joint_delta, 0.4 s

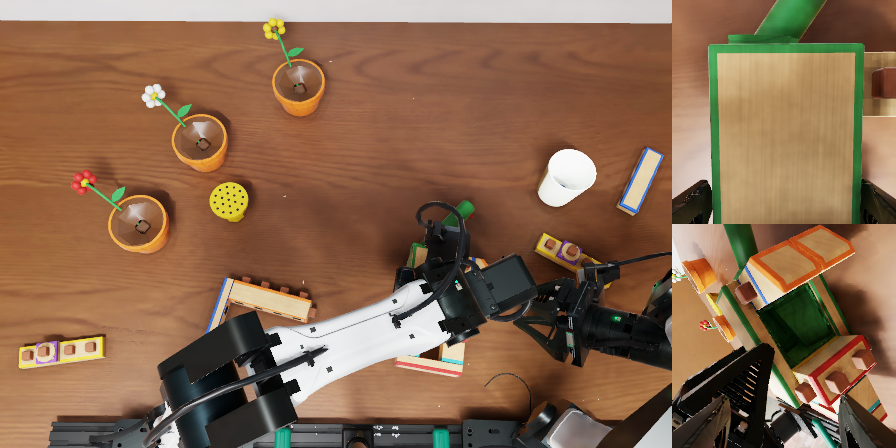R joints -39 79 37 -72 -54 -6, 180 -224 125, 35 77 -53, -55 -29 -78, 50. L joints -67 111 83 -51 -17 -55, 212 -105 99, 36 -6 -93, -17 -99 0, 65. Camera 24 31 901, 34 0 -94, 0 -100 0

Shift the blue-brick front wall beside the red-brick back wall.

R500500500500500500501 L501494502501497497518
